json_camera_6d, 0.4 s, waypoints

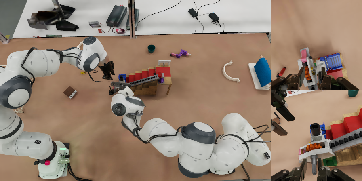R -111 -3 1211, -7 -28 96, 99 10 10, 27. L -162 -97 1206, 21 45 87, 26 -88 39, 38. Camera 1206, -1 -44 -90
{"right": {"position": [-0.111, -0.003, 1.211], "rotation": [0.123, -0.954, -0.275, 0.990, 0.098, 0.101], "gripper": 0.027}, "left": {"position": [-0.162, -0.097, 1.206], "rotation": [-0.941, -0.145, 0.306, 0.262, -0.883, 0.390], "gripper": 0.038}}

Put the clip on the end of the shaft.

{"right": {"position": [-0.106, 0.022, 1.149], "rotation": [0.118, -0.955, -0.274, 0.991, 0.094, 0.098], "gripper": 0.026}, "left": {"position": [-0.227, -0.106, 1.220], "rotation": [-0.697, -0.564, 0.444, 0.688, -0.699, 0.193], "gripper": 0.038}}
